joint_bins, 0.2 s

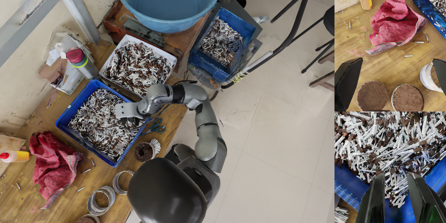R joints -72 -52 29 -10 92 84 -15, 301 -73 91, 35 38 -85, 73 -68 0, 23. L joints 18 80 72 3 -27 60 -84, 214 365 205, 71 -34 -62, -39 -92 5, 82. Camera 92 -36 794, 16 -20 -97, -75 -66 1

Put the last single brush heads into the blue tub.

130 124 124 125 132 127 129 120 128 128 128 128 128 128 128 255
